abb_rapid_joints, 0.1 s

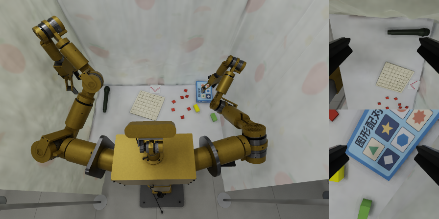R joints -44 84 128 -84 -17 120 -56, 559 -380 99, 10 13 -99, 50 -87 -6, 91. L joints -35 108 -152 -64 114 134 -40, 404 467 392, 0 3 -100, 100 2 0, 91. Camera -200 -48 1248, 46 0 -89, -1 -100 -1
T_ROB_R: MoveAbsJ [-44.4,84.1,127.6,-84.1,-17.0,120.0,-55.6], vmax, fine, tool0;
T_ROB_R: g_MoveTo 91.0;
T_ROB_L: MoveAbsJ [-34.7,107.7,-152.0,-64.2,114.2,134.1,-40.4], vmax, fine, tool0;
T_ROB_L: g_MoveTo 91.0;

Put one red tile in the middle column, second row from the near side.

T_ROB_R: MoveAbsJ [-44.3,81.9,125.1,-73.8,-6.8,115.3,-67.6], vmax, fine, tool0;
